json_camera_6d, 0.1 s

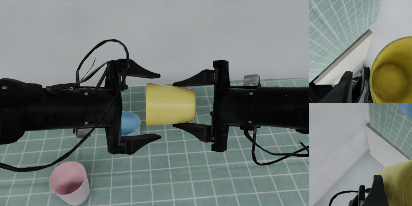R 49 4 454, -81 -2 58, -1 100 2, 62. L -6 5 446, 83 -2 56, -1 -100 -2, 99. Camera 575, -3 -68 -74
{"right": {"position": [0.049, 0.004, 0.454], "rotation": [0.581, -0.016, 0.814, -0.006, 1.000, 0.023], "gripper": 0.062}, "left": {"position": [-0.006, 0.005, 0.446], "rotation": [-0.557, -0.014, 0.830, -0.011, -1.000, -0.024], "gripper": 0.099}}

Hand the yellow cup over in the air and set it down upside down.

{"right": {"position": [0.051, 0.006, 0.451], "rotation": [0.577, -0.018, 0.817, 0.001, 1.000, 0.021], "gripper": 0.056}, "left": {"position": [-0.008, 0.005, 0.446], "rotation": [-0.557, -0.013, 0.830, -0.010, -1.000, -0.022], "gripper": 0.100}}
